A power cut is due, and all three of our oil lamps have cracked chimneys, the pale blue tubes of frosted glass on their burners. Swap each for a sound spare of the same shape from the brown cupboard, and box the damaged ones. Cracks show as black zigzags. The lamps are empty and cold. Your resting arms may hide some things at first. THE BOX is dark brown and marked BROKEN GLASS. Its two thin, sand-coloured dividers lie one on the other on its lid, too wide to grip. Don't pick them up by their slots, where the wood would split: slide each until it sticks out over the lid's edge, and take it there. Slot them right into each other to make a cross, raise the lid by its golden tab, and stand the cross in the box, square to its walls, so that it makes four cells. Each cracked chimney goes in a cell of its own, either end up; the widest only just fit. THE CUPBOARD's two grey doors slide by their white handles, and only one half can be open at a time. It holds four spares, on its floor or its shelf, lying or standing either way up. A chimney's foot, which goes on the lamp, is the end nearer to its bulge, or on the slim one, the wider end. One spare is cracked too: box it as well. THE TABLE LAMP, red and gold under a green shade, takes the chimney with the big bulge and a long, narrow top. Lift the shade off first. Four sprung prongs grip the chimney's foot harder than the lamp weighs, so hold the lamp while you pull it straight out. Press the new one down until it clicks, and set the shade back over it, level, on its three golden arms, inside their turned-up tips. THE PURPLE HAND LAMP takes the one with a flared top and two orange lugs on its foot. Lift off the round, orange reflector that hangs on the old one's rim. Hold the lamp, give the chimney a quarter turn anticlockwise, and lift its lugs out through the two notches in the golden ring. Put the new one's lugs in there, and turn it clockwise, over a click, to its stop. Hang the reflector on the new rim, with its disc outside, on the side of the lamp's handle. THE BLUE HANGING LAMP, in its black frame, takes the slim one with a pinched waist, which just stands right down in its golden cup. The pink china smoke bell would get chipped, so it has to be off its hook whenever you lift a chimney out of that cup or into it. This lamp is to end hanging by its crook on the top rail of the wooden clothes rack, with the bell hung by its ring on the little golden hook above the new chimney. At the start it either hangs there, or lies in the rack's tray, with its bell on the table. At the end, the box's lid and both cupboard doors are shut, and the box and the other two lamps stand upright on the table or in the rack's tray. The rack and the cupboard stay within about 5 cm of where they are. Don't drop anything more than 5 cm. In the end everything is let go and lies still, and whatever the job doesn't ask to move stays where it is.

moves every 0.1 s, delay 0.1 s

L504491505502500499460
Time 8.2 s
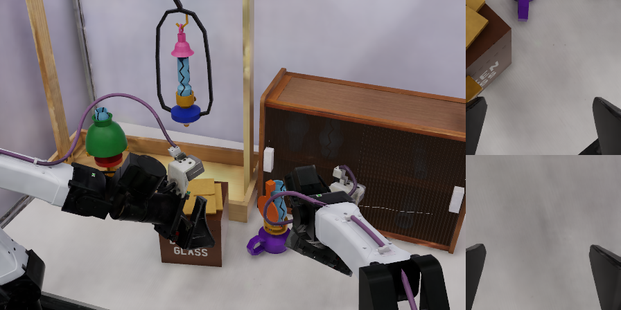C533 R546688441538572558583503444086 L484679454574550545560483422080

L508481509504500498460
L518473517506501496462
L527463524509501495488
L536465529510501495493
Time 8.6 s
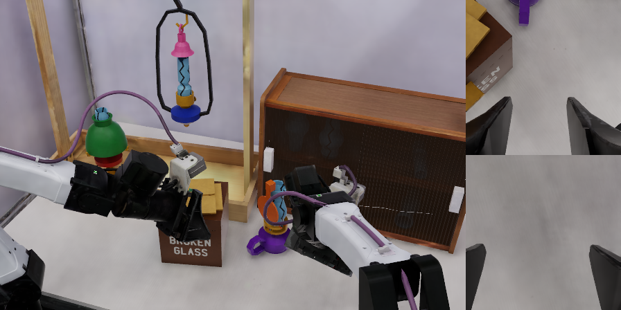C533 R546688441538572558583503444086 L487676457573549547560485422037

L541469530511502495500
L539474526511503495500
L539478527511503495500
L538478527511503495500
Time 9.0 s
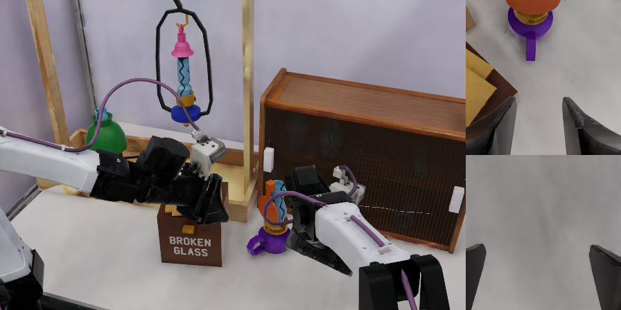C533 R546688441538572558583503444086 L497674466573546550560492420037

L539476528511502494500
L533477524510502494500
L528477521509502494500
L524477518508502494500
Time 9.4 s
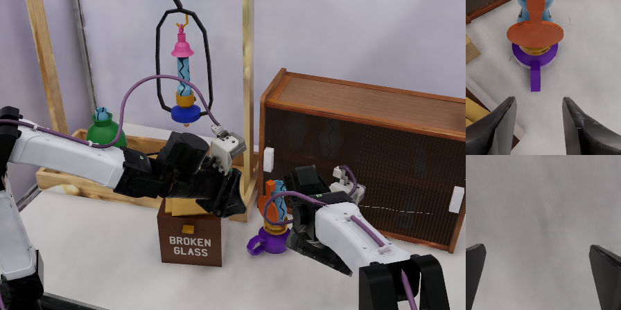C533 R546688441538572558583503444086 L505674471573544552559496420037

L522477517508502494500
L520479515507502494500
L517481513506502494500
L516480513506501494500
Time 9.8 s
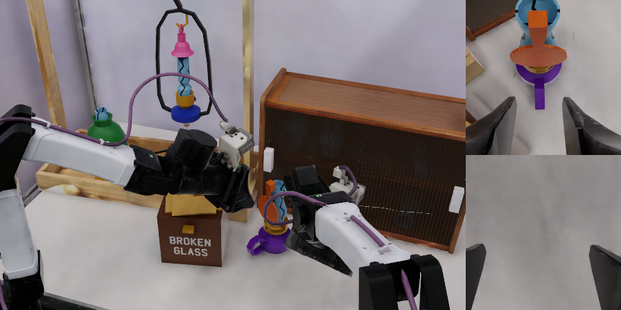C533 R546688441538572558583503444086 L508673475574541553559498419037

L516480512506501494500
L516479512506501494500
L516480511506501495500
L513480510505501495500
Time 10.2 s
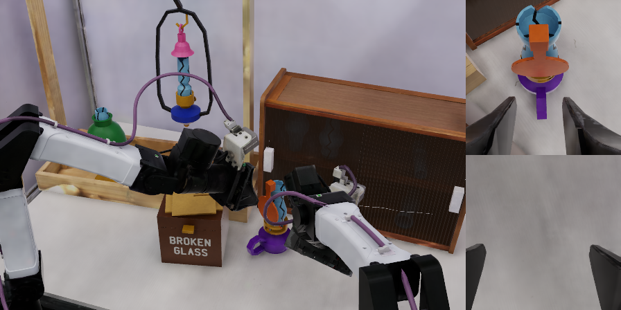C533 R546688441538572558583503444086 L511673477574540554559500419037

L511481508504501495500
L508481506504501495500
L508482506504501495500
L508482505504501495500
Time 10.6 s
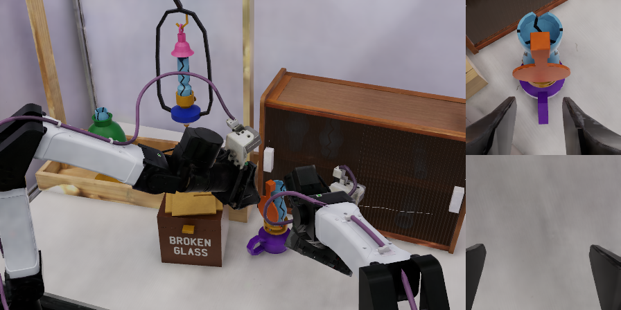C533 R546688441538572558583503444086 L511673478574539554559500419037

L508482505504501495500
L507483505503501495500
L505488504502501497500
L503495502
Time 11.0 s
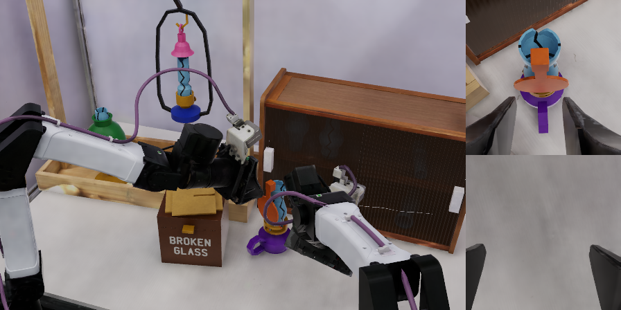C533 R546688441538572558583503444086 L513668479576535555558500419037

hold
L500503499
L500503498
L499502499
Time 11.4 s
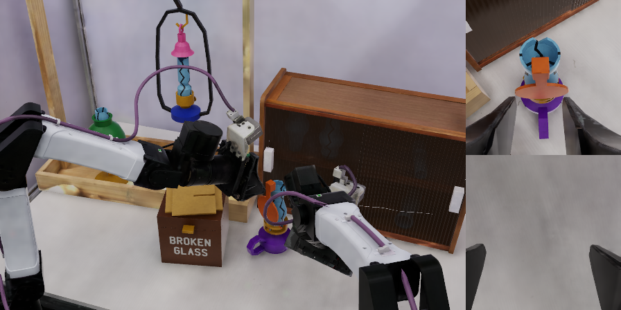C533 R546688441538572558583503444086 L513668479576534555558500419037

L499502499
L499502499
L499502499
L499502499
L499502499
L499502499
L499502499
L499502499
L499502499
L499502500
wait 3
L504503502500498499500
L508505504500497499500
L513508508501496498500
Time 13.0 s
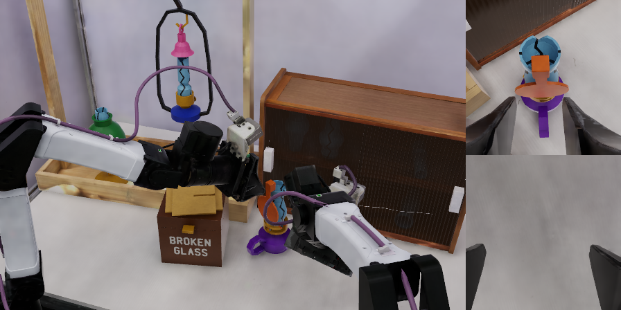C533 R546688441538572558583503444086 L514669479576536554558501419037

L516505512501495497500
L517498514502495495500
L518492515502496493500
L516488515502496493500
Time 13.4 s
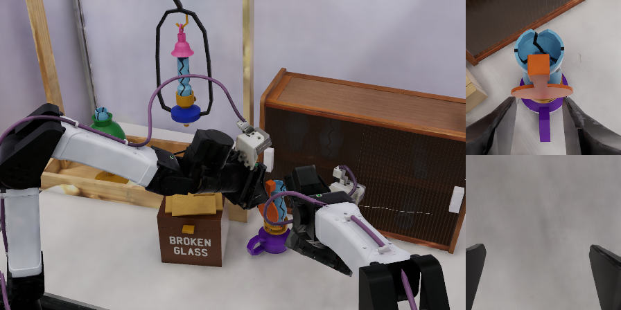C533 R546688441538572558583503444086 L518675482574538556559502420037

L516489514502497493500
L511489511501497494500
L507489509501497495500
L504489508501497495500
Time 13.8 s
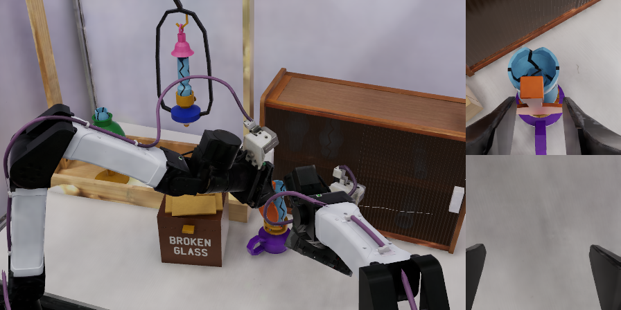C533 R546688441538572558583503444086 L520675483574537556560502420037

L504488507501498495500
L503490507501498495500
L503490507501498495500
L503491506501498496470
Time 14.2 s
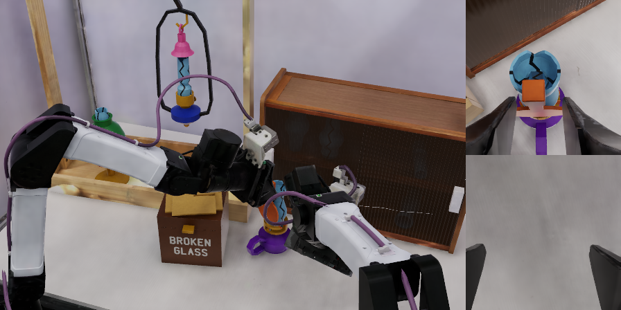C533 R546688441538572558583503444086 L521674484574535557560502420037

L503493503501498497470
L502496501500499498480
L501499500500499499492
L501499500500500499492
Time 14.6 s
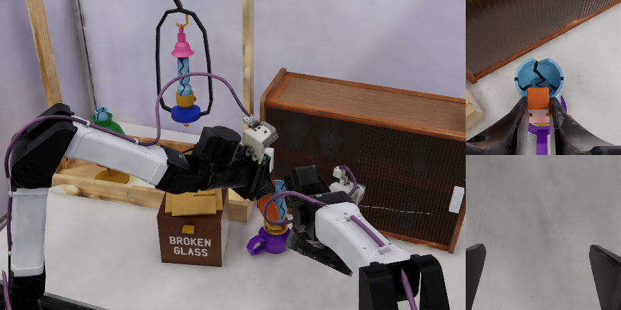C533 R546688441538572558583503444086 L521673485574534558561500421015

L501498500501500499492
L501498500
hold
hold
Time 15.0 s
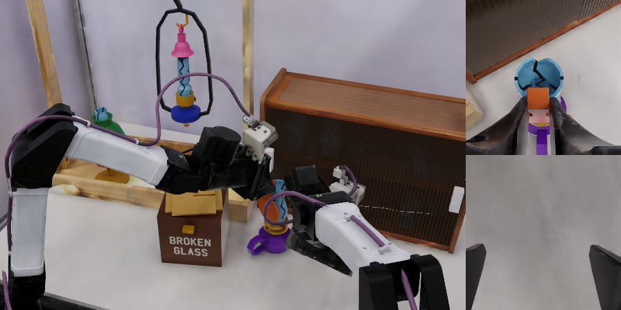C533 R546688441538572558583503444086 L521673485574533558561500421015

hold
L500490500
L500481500
L500474499
L499468497
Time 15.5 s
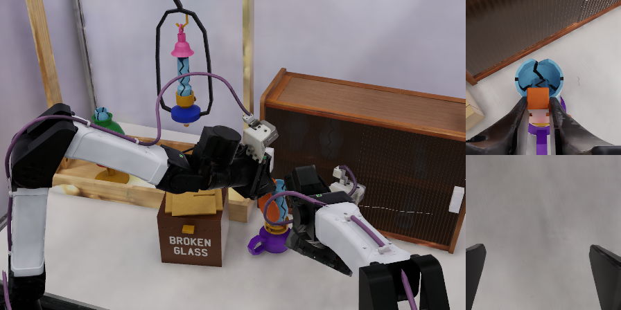C533 R546688441538572558583503444086 L522670485575532558562500421015

L497473494500502502490
L494481491500503505490
L492486488500504507490
L491488484501506508490
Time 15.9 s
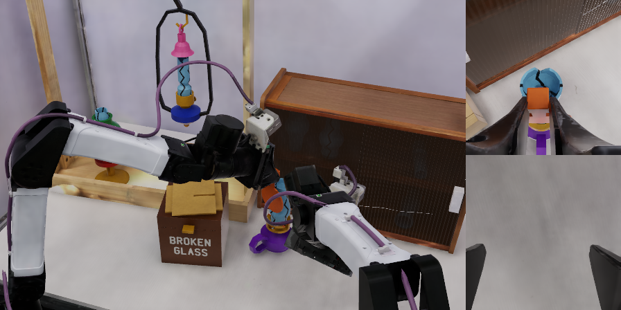C533 R546688441538572558583503444086 L523666486574533558562500421015

L491488480502508509490
L491487477502509510490
L488487470503513512490
L486487464503515514490
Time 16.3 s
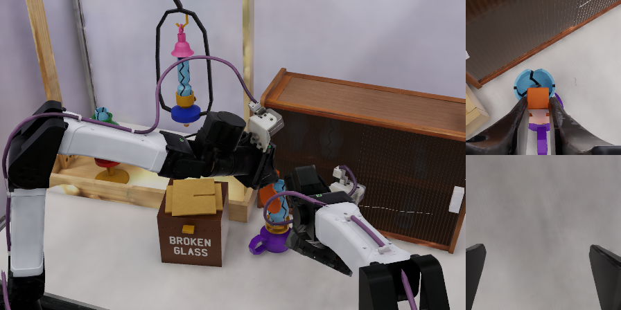C533 R546688441538572558583503444086 L522664481575537555557506418015

L480488456504519517490
L477488451504522520490
L471490448504524521490
L467494448503525522490
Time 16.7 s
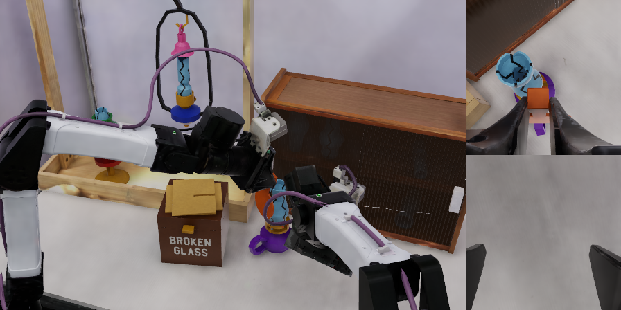C533 R546688441538572558583503444086 L520660471578543545544515411015

L470500460502520518490
L466505462501520518490
L463509461501520519490
L465509465501518517490
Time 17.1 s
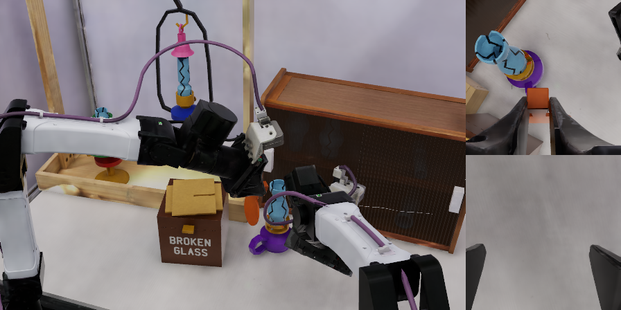C533 R546688441538572558583503444086 L514659461578552534527521406015

L460512462500518518490
L456518463500519519490
L457522467499517520490
L452530468499517522490
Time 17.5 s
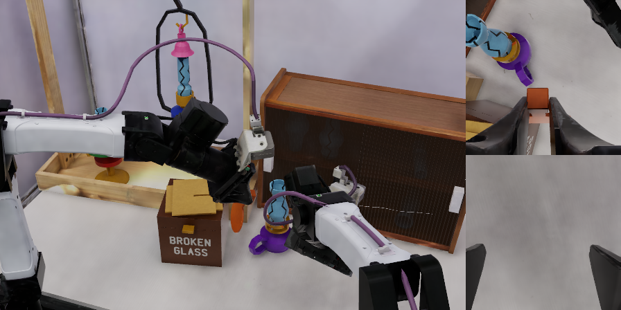C533 R546688441538572558583503444086 L508659453577559524512525404015

L449535469498516523490
L449536471498515523490
L446538472498515524490
L445538475498515524490
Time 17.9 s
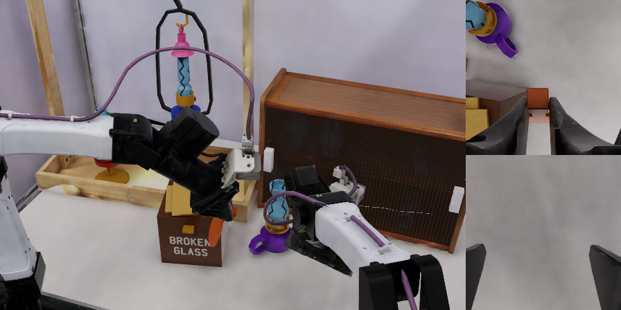C533 R546688441538572558583503444086 L498666446569571516497525403015

L445539477498514524490
R495502510503498499489 L443541480497513526490
R489505519506495497489 L443542482497512526490
R487507526508494496492 L445540483497511526490
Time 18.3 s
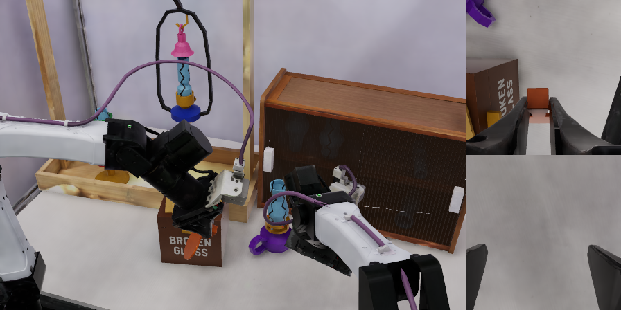C533 R545689442537572559583503444076 L489673444559580511486524404015

R482508533511492494500 L442542486498510527490
R480504540515491493500 L441541489498510527490
R481501541516491493500 L444539491498509526490
R480500543518491493500 L442540493498509528490
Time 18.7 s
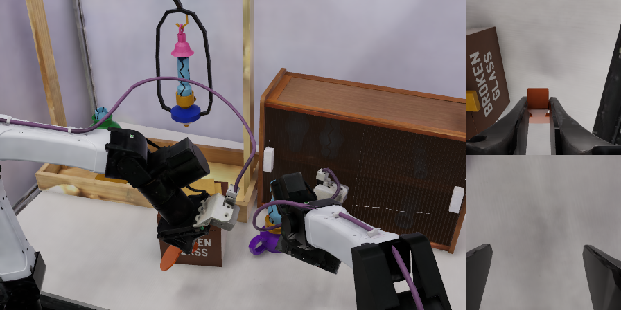C533 R539694450534567566588502452076 L479684442544589509477521405015

R478499545520491493500 L442539496499508528490
R479497540519492493500 L445537497499507527490
R477497540519492493500 L441541499499507530490
R476494541521492493500 L440541501499507532490
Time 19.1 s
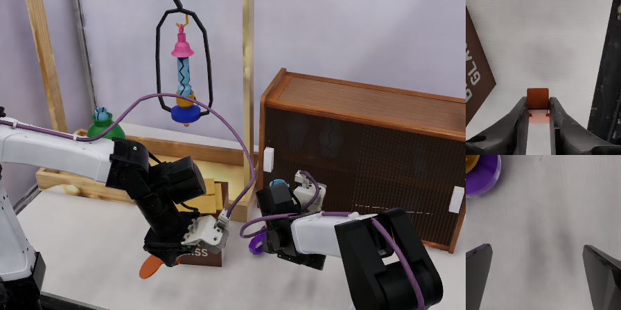C533 R533699459531557576592502461076 L471692442530595507469517406015

R479493536520493495500 L444535502499507529490
R478494534520492495500 L441534505500507531490
R477491534522492495500 L439533506500508532490
R480488529519494496500 L445527504500507528490
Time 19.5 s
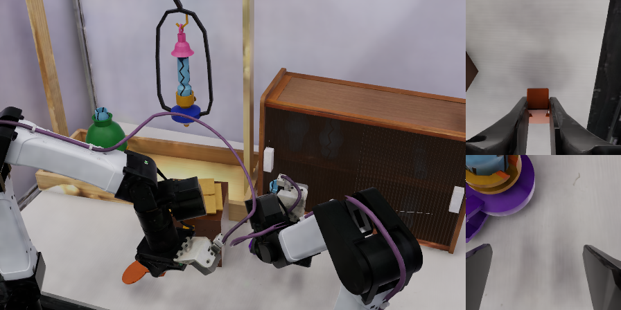C533 R526703468526544586596500471076 L462703445511599509462512408015

R480488525518494496500 L445526504499506529490
R481485523519495497500 L447523504499506527490
R485485519516496498500 L452526502498506524490
R490488512512498498500 L455530500498505521490
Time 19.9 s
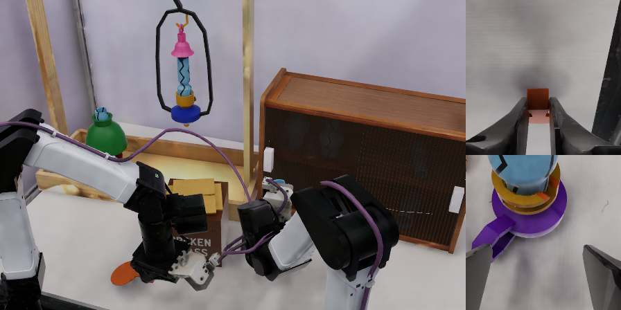C533 R522704473523535591597500476076 L456709447498599511458509410015

R496484507509499500500 L464529497497504517490
R498487504507500500500 L471527497498503513490
R499491502505500500500 L475518497497502511490
R499492502504500499500 L474510496497502510490
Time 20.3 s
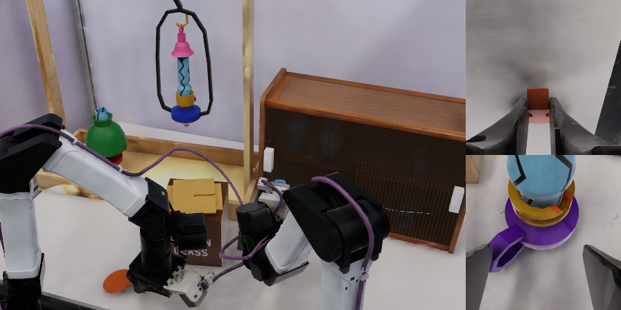C533 R521702475522530593597501476076 L452717448491599512456507411015

R498493501503500499500 L475505494496502510521
R498495501 L475504494496502509521
R499498500 L475504494496502510519
L472503493496502511500
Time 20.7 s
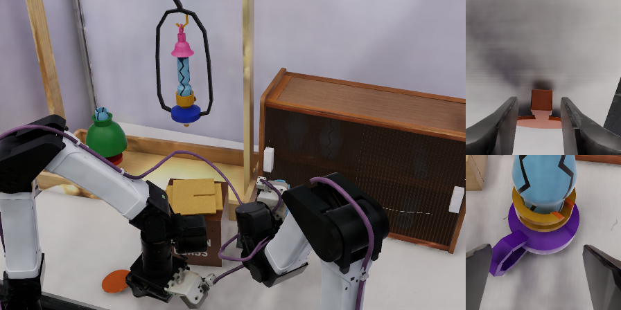C533 R521701475522527594597501477076 L453718448493599513455508411035

L473502493496501511500
L477500494496501510500
L483498495497500508500
L487498497498500506500
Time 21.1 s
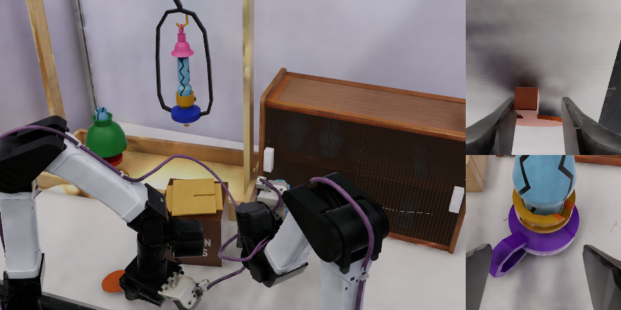C533 R521700475522527594597501477076 L449719447488599510454504411035

L492498498499500504500
L497490497
L501484497
L505479497
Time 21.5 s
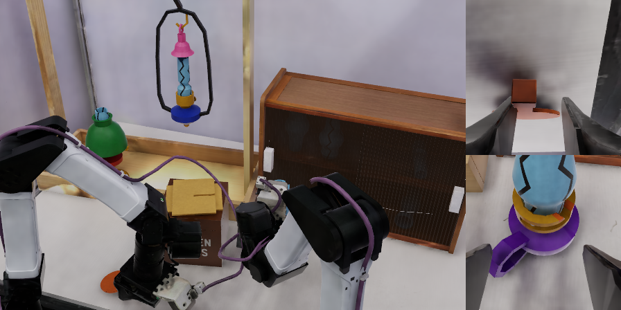C533 R521700475522527594597501477076 L445718446482598509454499411035

L510480499501500497500
L513480499501499495500
L511481499501499495500
L512480499501499495500
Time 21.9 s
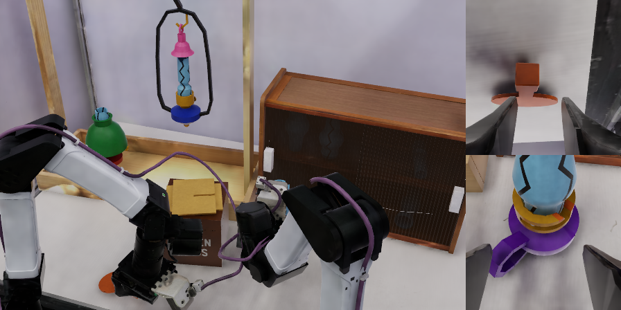C533 R521700475522527594597501477076 L445714446479597508454498411035

L513480499501499494500
L513481498501499494500
L512482498502499494500
L512482498502499494500
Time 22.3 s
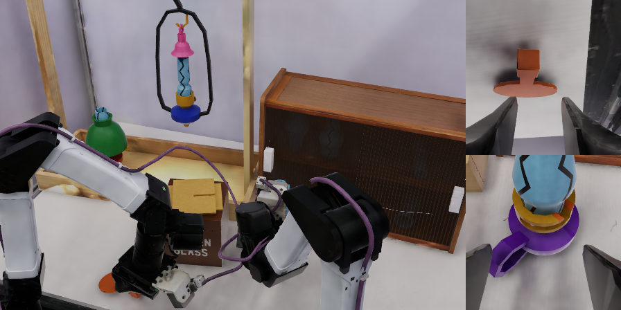C533 R521701475522527594597500477076 L445711446479598508454497411035

L512485498502500494500
L512487499502499494500
L511490499502499494500
L512491500502499494500
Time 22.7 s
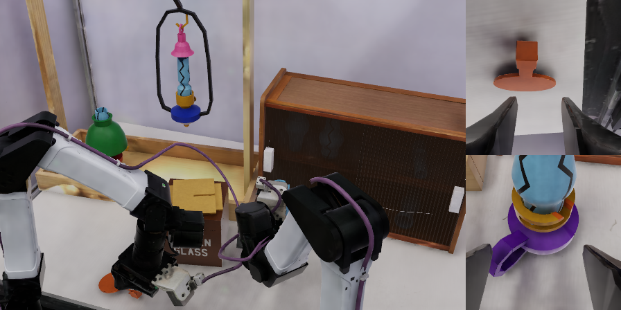C533 R521701475523528593597500477076 L445710446479597508453497412035

L512491500502499493500
L512491500502499493500
L511492500502499494500
L509495500501499496500
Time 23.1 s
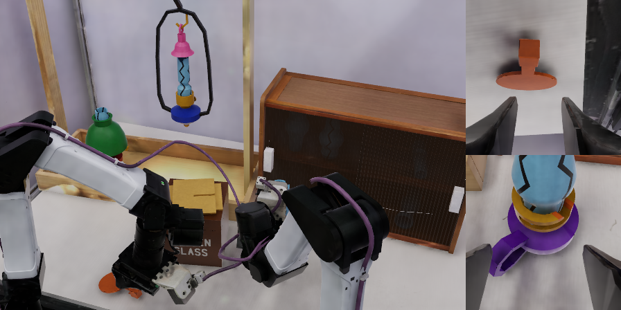C533 R521701475523528593597500477076 L447708445483598508453500412035

L504498500
hold
hold
hold
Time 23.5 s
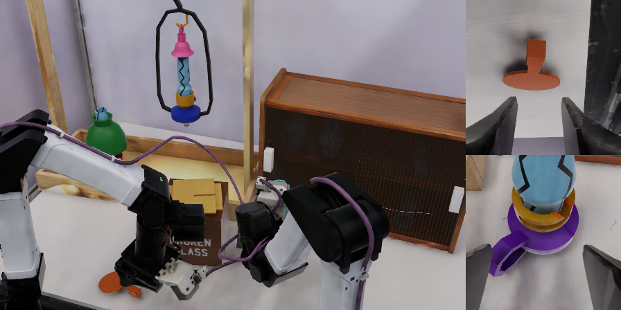C533 R521701475523528593597500477076 L449707445485598509454501411035

hold
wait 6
R503497504501501501500 L497501501502497501481
R507495507502503501500 L495500502503494501481
R508497514502502501500 L493500503504490501486
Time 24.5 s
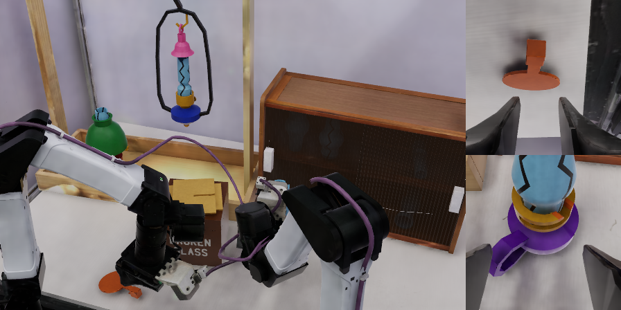C533 R521701475523528593597500477076 L449707445485598509456501410017

R507499520502502501500 L492499503505488501500
R506501526502501502500 L490498503505487501500
R502500531503500501500 L489498503506487501500
R500496532504499501500 L489498503506486500500
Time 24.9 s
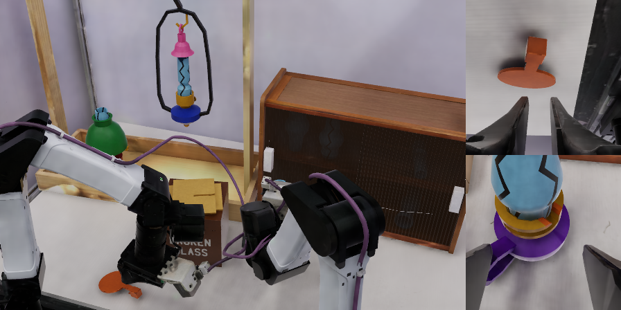C533 R525704479525530592596500474076 L448707445484598511464504407017

R500494531505498501500 L489497503506486500500
R499493528505498501500 L489497503506486500500
R500493527505498501500 L489496503506486499500
R498492522505499501500 L489496504506484498500
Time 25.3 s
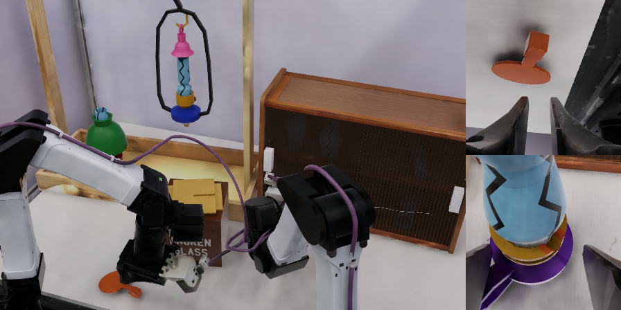C533 R526705485524529592597501474076 L447706446484598513477509403017

R497491518505499501500 L490495504507482496500
R497490513504499501500 L493494505507478494500
R497490512504499500500 L496493505507476491500
R497490512504500500500 L500491507507475488500
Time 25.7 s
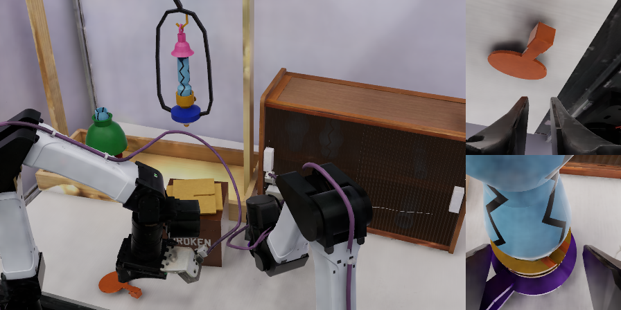C533 R526705486524529593597501475076 L446704446487598515496515401017

R498490512504500500500 L505489508508475486500
R498491511504500500460 L511486511508475483500
R500495506502500500460 L516485513508476481500
R501499502501500500471 L520481517508476479500
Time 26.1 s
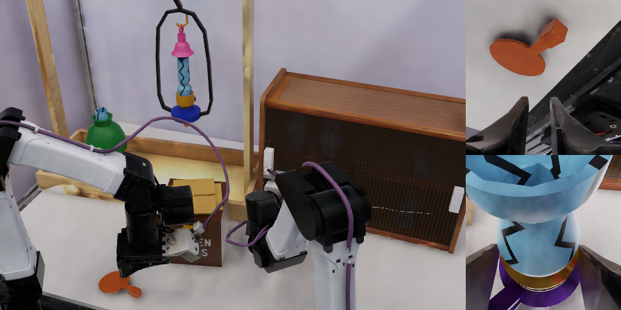C533 R525703488524526594597502475056 L447701448495598518516519403017

R500500501500500500480 L524477520509477478500
R500500501500500500480 L527473524510477477500
R500500501500500500480 L529470527511477476500
R500493500 L527469529512477477500
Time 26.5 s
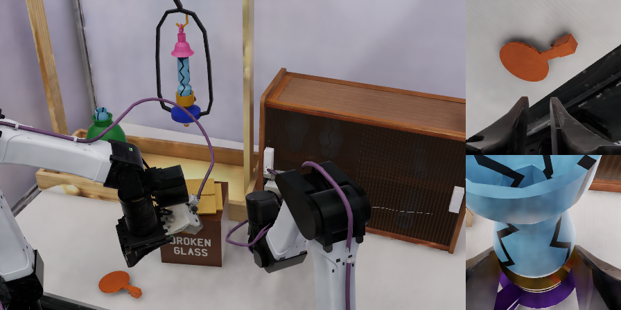C533 R525703488523526594597502475056 L452694453508596525542520411017

R500486499 L525468531512477477500
R496479491500501500490 L523467532513476478500
R493473484 L522467534513475479500
R488473471501503501490 L520468534513475480500
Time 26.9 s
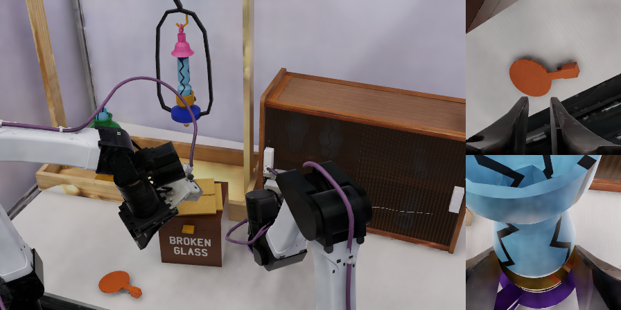C533 R525703487524529593597499475056 L455687458516593534559519422017

R485474461504506503490 L519469534513475480500
R486480463504506503490 L515474529511480483500
R490488458503508503490 L514474528511480484500
R495492457503511503490 L514474529511480484500
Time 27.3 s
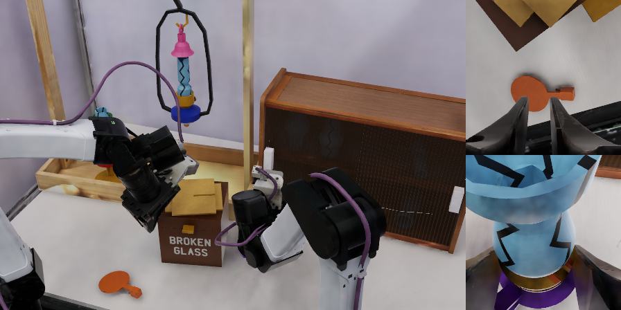C533 R518698477524530593597499476056 L458682465519587545576516437017

R497492459504511503490 L513475528511481485500
R495490456505511503490 L513477530511480484500
R497490456505512504490 L512478531511479484500
R499490458505512503490 L511479529511481485500
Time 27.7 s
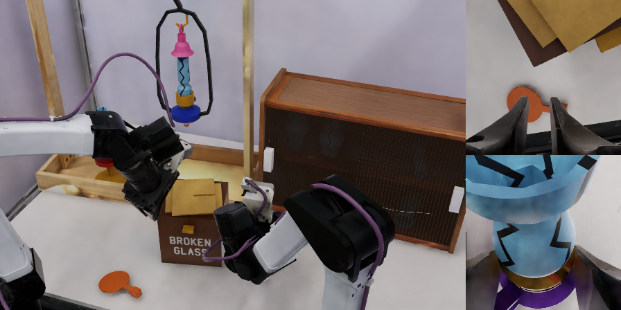C533 R513698467526530592596499473056 L459679469518584552585513449017

R500492456504512502490 L512478531511479485500
R502495454504513501490 L513479532511478484500
R505496459504513500490 L512482530510480486500
R505496464505512500490 L512486532511478486500
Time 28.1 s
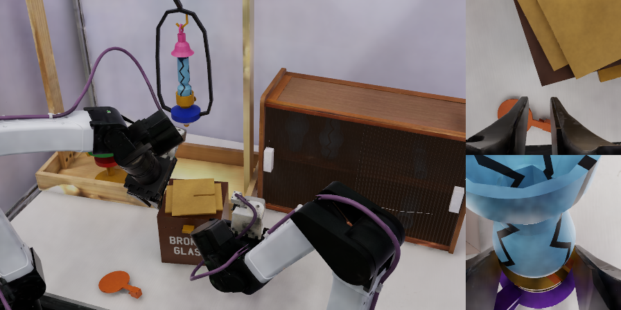C533 R507701453528533590595500470056 L460675475516578560594506466017

R506494472507512501490 L512489532511478486500
R508492479508511500490 L512489529510480487500
R510496485508510498490 L512490530511480486500
R513498491507509496490 L512491529510480486500
